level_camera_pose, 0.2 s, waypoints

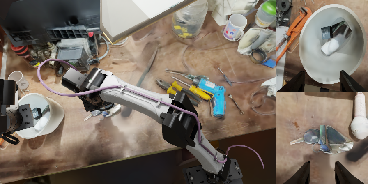R -148 730 321, -11 96 25, 92 0 39, 31. L -368 621 218, -26 89 37, 94 14 32, 43. Camera 857, 0 90 45, 100 0 0
R463682330489596525592500539031 L408655304474589537594514532043

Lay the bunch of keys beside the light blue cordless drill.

R463684330489596525592501539031
